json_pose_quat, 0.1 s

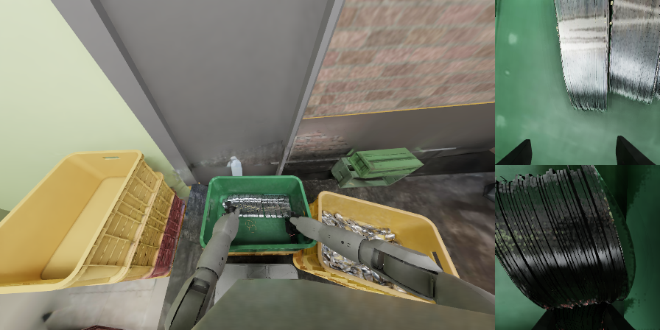R 372 -243 309, -2 -10 -100, -8 -99 10, 30. L 441 189 334, 12 18 -98, 28 -95 -14, 55. Base. Camera 160 62 1345, 60 0 -80, 0 -100 0
{"right": {"position": [0.372, -0.243, 0.309], "rotation": [0.049, 0.998, -0.040, -0.006], "gripper": 0.030}, "left": {"position": [0.441, 0.189, 0.334], "rotation": [0.081, -0.985, -0.135, -0.074], "gripper": 0.055}, "base": [0.000, 0.000, 0.000]}

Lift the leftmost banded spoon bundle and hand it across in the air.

{"right": {"position": [0.372, -0.238, 0.306], "rotation": [0.044, 0.998, -0.038, -0.006], "gripper": 0.000}, "left": {"position": [0.441, 0.186, 0.334], "rotation": [0.079, -0.985, -0.134, -0.074], "gripper": 0.056}}
